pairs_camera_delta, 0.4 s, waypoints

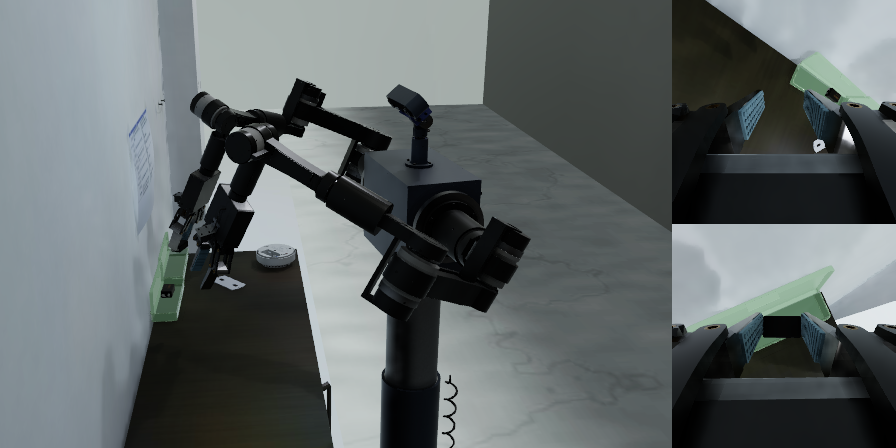R -396 41 1973, -41 80 43, 30 -33 89, 43. L -282 107 1648, -42 78 46, -48 -62 61, 47. Base. Head 0 40. Camera 793, 0 -94 -34

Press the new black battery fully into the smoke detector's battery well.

R: position x=+58 y=-8 z=-9 rotation rx=-0.5 ry=-23.7 rz=-10.0 grip=-5 | L: position x=+0 y=+0 z=+0 rotation rx=-0.1 ry=+0.1 rz=+0.1 grip=+2 | base forward=+0 left=+0 turn_left=+0.0 | head pan=+0.0 tilt=-0.1
